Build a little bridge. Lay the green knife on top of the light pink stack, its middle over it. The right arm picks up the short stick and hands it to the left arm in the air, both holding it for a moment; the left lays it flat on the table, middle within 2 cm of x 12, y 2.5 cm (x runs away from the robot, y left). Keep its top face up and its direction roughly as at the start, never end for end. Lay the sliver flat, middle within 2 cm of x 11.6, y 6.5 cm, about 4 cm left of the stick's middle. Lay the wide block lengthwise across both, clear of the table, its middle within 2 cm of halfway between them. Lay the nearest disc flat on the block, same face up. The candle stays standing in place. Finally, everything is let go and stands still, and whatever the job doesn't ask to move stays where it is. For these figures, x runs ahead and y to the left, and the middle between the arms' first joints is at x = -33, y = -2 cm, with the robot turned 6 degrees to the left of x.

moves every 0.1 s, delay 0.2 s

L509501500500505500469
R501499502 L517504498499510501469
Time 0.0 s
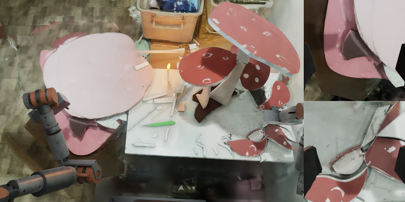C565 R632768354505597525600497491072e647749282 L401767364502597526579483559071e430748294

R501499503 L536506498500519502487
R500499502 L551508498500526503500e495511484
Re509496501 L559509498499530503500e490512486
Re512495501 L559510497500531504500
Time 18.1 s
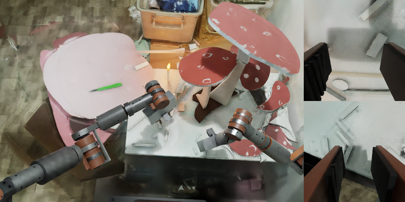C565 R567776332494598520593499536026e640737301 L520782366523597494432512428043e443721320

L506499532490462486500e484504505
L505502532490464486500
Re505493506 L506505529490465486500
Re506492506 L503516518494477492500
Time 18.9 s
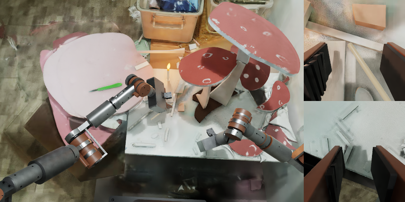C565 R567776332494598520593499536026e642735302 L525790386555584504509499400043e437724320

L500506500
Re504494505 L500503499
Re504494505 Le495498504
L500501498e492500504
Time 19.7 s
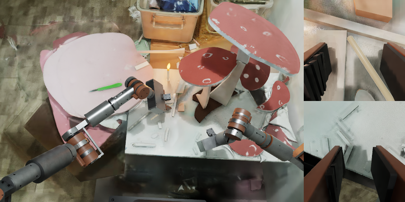C565 R567777332494598520593499536026e642734303 L525791385555583505509500400043e433725322

R486503495500499500500e491498505 L499493499e491497506
R474508490e480503503 L494487503e485495509
R467513487501499500500 L486485506
R475519489 L477486512
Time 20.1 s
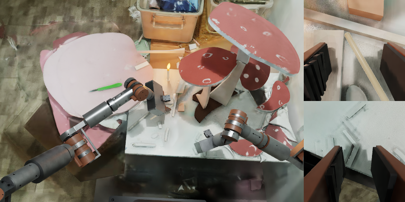C565 R562778330494598520593498536026e639735304 L524789384555584504509499400043e430725323

R488524494 L471492514
R496521498 L483503510
R499517498 L498511505
R501511499 L503509501
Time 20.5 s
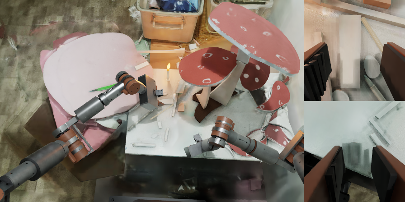C565 R554785328493598521593498537026e633737302 L515785389555584505510499400043e425724325

R501507499 L502505500
R500503500 L502502500
Le498497503
Le497497503
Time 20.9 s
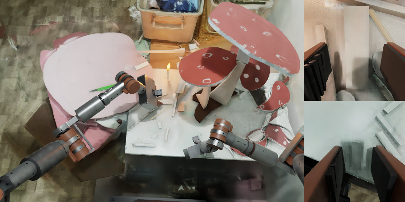C565 R554790328493598521593499537026e633739301 L515788390554584505510499400043e425724326

hold
hold
hold
hold
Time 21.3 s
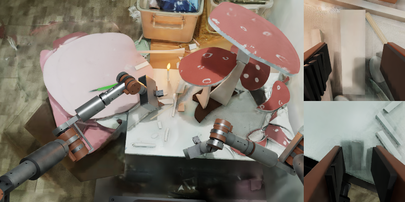C565 R554790328493598521593499537026e633739300 L516788389555584504509499400043e426722326

hold
R499505501500500500491 L508502502500500500492
R498509502500501500491 L517503504500499500492
R499510501 L514507503
R499509500 L510509502
R500507499 L506508501
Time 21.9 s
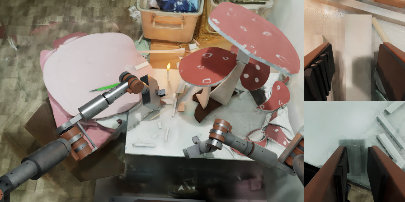C565 R554792329494598521593498536018e633739300 L521790391555584505510500401036e430720327

R500504500 L504505499
L502502500
Le496495505
R500500500500500500490 L500500500500500500485e495496505
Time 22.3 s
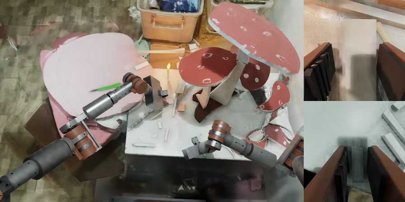C565 R554794329494598521593498536017e633740299 L522792391554584506511500401036e433718327

R500500500500500500490 L499501500501501501485
L499500500501501501494
L500500500500500500494
L500500500500500500494
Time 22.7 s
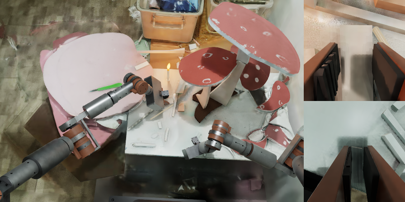C565 R554794329494598521593498536010e633740299 L523792391554584505510500400027e433717328

L500500500500500500504
hold
R500490500 L499490500
R500480500 L499479500
R482476509500502500500 L482468499
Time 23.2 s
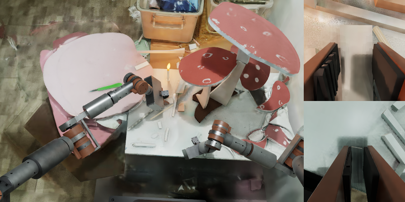C565 R554794328494598520593498536010e632740300 L523791390555584505510499401027e431717328

R464475520500505500500 L466462497
R449483527500507501500 L454472498
R444495531500507501500 L454484497500499500500
R441497531500507501500 L464491497
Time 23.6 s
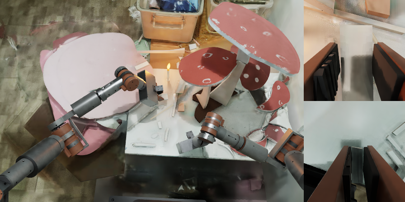C565 R542785336496598520595498530010e617736305 L511776390555584505509500400027e418720330

R441497532500507501500e435484500 L478494498
R442499530500507500500e434478497 L489498500
R441498529500508500500 L497499500
R453507523500506500500
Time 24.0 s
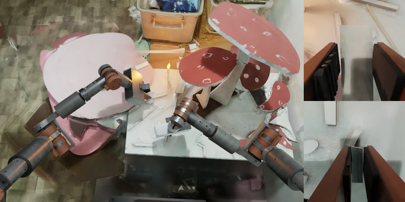C565 R519786351498598521598498519010e592729307 L500773389554584506510500401027e407723329

R465517516500504500500
R483520507
R494517500
R499512501
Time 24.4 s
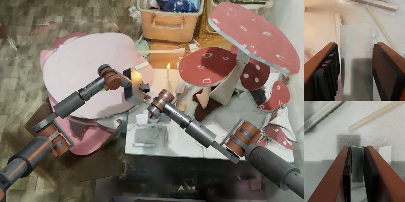C565 R505790360499598521599498512010e575720307 L500773389554584506510500401027e406723329

R501508500
R500503500500500500510
R500501500500500500510
Re503497504
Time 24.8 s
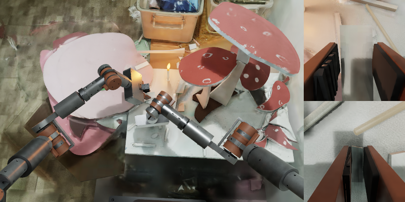C565 R504794360499598522599498512013e573719306 L500773389554584506510500401027e406723329

Re503497504
hold
hold
hold
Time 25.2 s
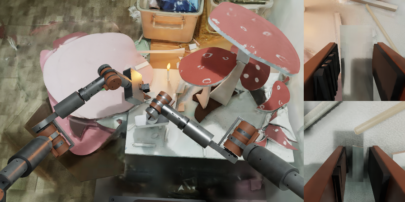C565 R504794361499598522599498512020e573719307 L500773389554584506510500401027e406723329

hold
hold
hold
hold
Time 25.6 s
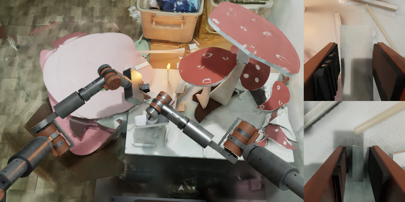C565 R504795360499598522599498512020e573719307 L500773389554584506510500401027e406723329

R500490500
R500480500
R515471494 L503503493
R530463487 L507504485
R547475482 L514509468500502500500
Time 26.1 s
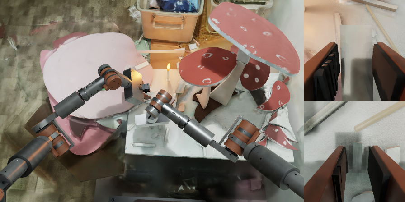C565 R506786359499598522599498512020e578720308 L501773388555583506511500401027e406724328

R556489476 L519513456500504500500
R561496474 L521515449500505500500
R560494474 L522515447500505500500
R561493475 L517521460500503500500e508524477
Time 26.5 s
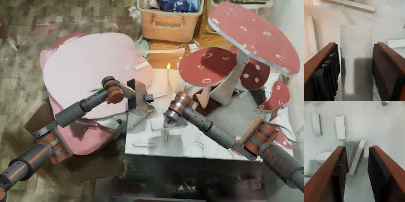C565 R524779349499598522599498512020e596728310 L506777375555584504508500400027e405730324

R561493474 L511527474500502500500e509521479
R553495477 L506523487
R545495482e540509489 L501517495
R531497487e527507491 L500512498
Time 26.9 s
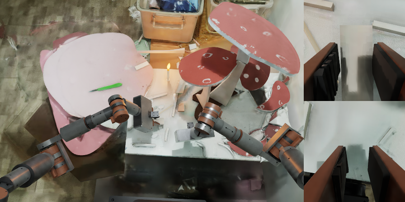C565 R551775336499598522599498513020e620735307 L511787359555584502504500400027e407739315

R519499492 L500507499
R510499496 L500503500500500500514
R503500499 L500501500500500500512
hold
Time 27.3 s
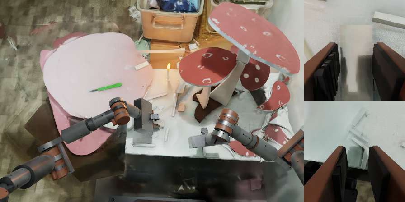C565 R560774332499598522599498512020e629737304 L511790360555584502504500400035e407740314

hold
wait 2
L500492500
L500483500
L497478491497489508500
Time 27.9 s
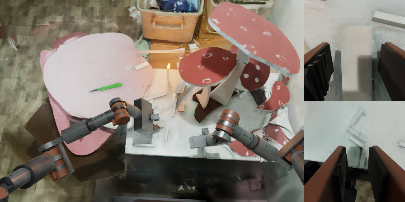C565 R560774332499598522599498512020e630737304 L511790360555584502504500400039e408740314

L493476482495478515500
L495482474494474518500
L494491472493471520500
L498505479496479514500e536504487
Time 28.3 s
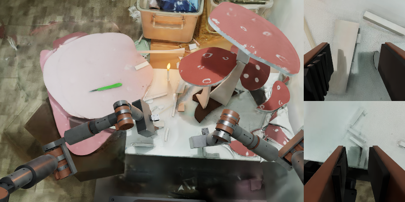C565 R560774332499598522599498512020e630737304 L508783354539592507527496404039e413739314

L500518487498488508500e522508485
L499521493498495504500
L501518498
L500512499
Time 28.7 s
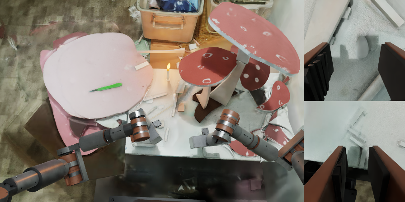C565 R560774332499598522599498512020e630737304 L506785347519598511552499414039e425740310

L499507499
L500503500
hold
hold
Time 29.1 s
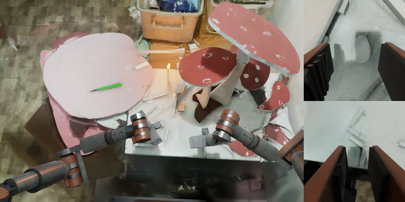C565 R560774331499598522599498512020e630737304 L506789347519598510552499415039e425741309

hold
L502505497500500500490
L504509494500500500490
L502511495
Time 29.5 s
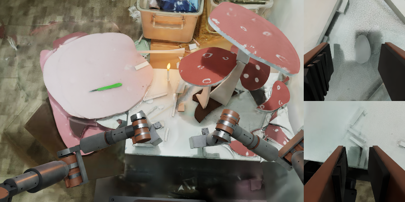C565 R560774331499598522599498512020e630737304 L506790347518598510552499415036e425742308

L501510498
L500507500
L500505500
L500502500
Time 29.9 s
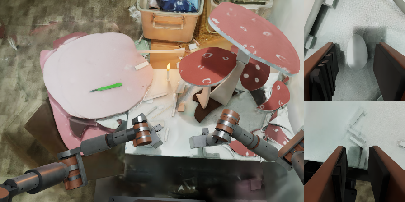C565 R560774331499598522599498512020e630737304 L507794346518598510552499415030e425743307

hold
L500501500500499500481
L500501500500499500481
L498504497499498500493e501504494
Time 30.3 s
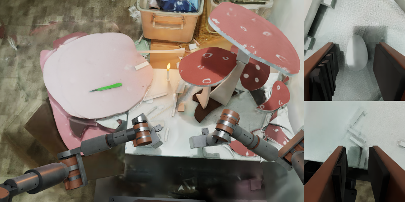C565 R560774331499598522599498512020e630737304 L507794345518598510551499414018e425743307

L499500499500499500494
L500500500500500500494
L500500500500500500494
L500500500500500500504
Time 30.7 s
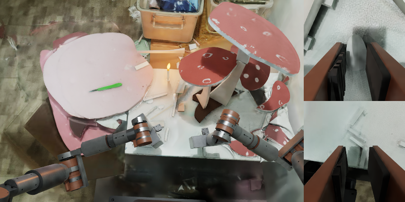C565 R560774331499598522599498512020e630737304 L507794346519598511553499415017e425743306

L500491500
L500483500
L500475514500506499500
L498470528500511499500
L498484534501511500500
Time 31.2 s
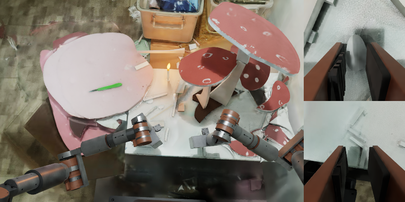C565 R560774331499598522599498512020e630737304 L507789346519598509548498412017e426741309

L497502533500511500500
L497510519500506500500
L498512507
L499510500
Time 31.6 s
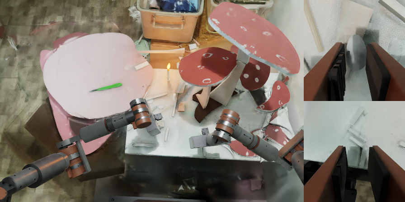C565 R560774331499598522599498512020e630737304 L507786358520598507536499407017e426735316

L499507499
L500503500500501500514
L500501500500501500512e498496504
hold
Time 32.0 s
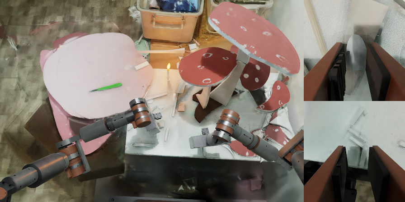C565 R560774331499598522599498512020e630737304 L507789359521598507535499406025e425735316

hold
hold
hold
L500490500
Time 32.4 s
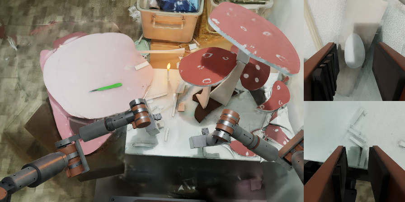C565 R560774331499598522599498512020e630737304 L507790358520598507535499406029e424735317

L500479500
L484465499
L468456498
L458466499
L456476498
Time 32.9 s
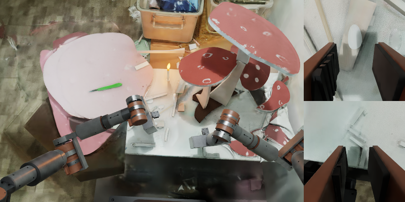C565 R560774331499598522599498512020e630737304 L500777358520598506534499406029e420733319

L468485499
L480492500
L490496500
L498499500
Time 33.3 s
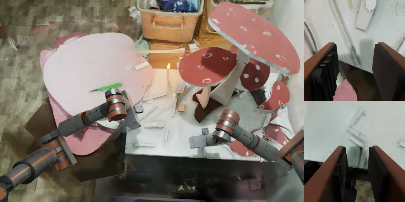C565 R560774331499598522599498512020e630737304 L486769358520598507535500406029e410733321

hold
hold
hold
hold
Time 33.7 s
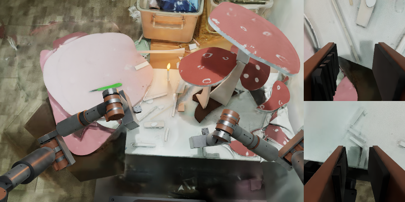C565 R560774331499598522599498512020e630737304 L485769358520598507535500406029e409733321

hold
hold
hold
hold
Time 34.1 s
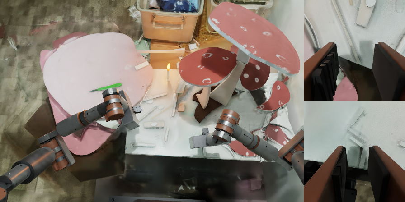C565 R560774331499598522599498512020e630737304 L485769358520598507535500406029e409733321

hold
hold
hold
hold
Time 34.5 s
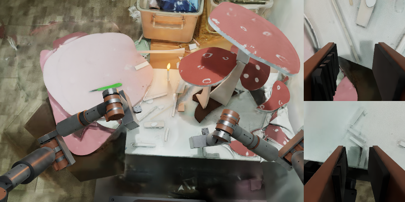C565 R560774331499598522599498512020e630737304 L485769358520598507535500406029e409733321

done
